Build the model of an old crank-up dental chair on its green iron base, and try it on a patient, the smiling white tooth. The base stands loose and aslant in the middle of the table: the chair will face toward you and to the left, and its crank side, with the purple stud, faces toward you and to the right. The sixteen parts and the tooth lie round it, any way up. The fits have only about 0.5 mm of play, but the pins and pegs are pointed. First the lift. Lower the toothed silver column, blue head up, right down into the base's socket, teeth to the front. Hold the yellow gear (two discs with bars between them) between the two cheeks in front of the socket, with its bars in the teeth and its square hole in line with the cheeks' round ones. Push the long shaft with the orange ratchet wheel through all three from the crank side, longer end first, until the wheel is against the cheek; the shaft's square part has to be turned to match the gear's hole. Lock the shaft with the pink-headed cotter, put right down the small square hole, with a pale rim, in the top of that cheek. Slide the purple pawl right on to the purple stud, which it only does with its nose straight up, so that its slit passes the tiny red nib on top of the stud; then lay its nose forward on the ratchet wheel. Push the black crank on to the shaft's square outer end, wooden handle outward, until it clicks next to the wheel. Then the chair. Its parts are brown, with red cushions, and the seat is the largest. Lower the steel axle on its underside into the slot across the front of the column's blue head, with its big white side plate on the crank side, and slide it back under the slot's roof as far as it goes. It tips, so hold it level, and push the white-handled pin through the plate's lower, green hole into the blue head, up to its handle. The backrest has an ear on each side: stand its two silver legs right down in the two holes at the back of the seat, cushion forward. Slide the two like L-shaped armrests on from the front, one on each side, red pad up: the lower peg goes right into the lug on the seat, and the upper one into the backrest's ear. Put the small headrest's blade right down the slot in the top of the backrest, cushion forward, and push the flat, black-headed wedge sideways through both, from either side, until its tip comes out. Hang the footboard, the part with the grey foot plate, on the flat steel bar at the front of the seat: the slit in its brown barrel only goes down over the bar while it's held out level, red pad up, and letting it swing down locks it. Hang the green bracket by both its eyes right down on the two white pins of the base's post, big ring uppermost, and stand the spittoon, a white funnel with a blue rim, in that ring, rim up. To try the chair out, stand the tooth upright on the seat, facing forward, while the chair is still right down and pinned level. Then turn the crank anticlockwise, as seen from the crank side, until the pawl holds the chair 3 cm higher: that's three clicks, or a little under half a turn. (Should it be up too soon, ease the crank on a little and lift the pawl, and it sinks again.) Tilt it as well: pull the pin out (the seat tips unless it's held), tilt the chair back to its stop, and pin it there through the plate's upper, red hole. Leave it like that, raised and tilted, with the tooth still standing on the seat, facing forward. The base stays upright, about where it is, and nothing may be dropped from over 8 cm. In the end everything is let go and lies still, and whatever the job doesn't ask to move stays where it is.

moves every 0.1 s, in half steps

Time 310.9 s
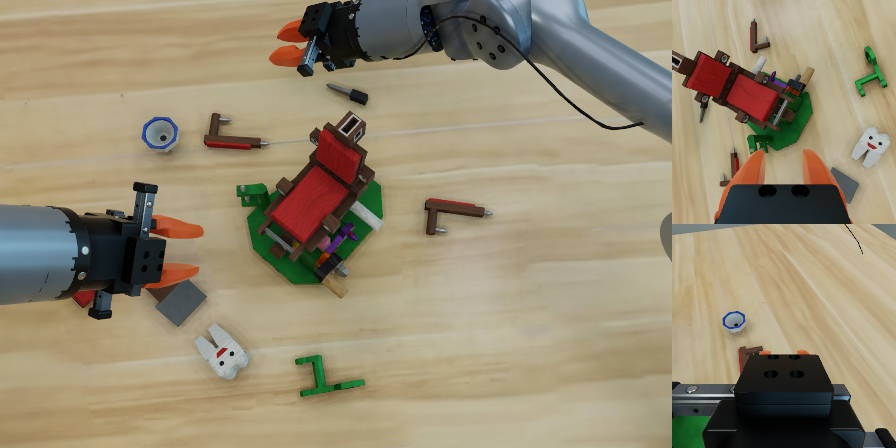C573 R479656352423559523472501404025 L467632283552582522516465592026

R491530495499492504500
R490528497499494504500
R489530493499492504500
R491530495499492504500
